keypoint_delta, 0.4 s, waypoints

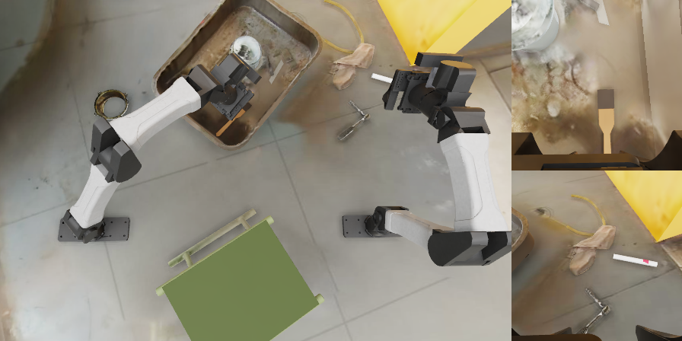R 441 715 382, 1 68 74, 100 0 -1, 73. L -28 849 398, 30 89 33, 71 2 -70, 48. Camera 943, 7 97 24, 100 -7 0

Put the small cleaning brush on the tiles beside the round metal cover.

R500500500 L515508501501497508506497500
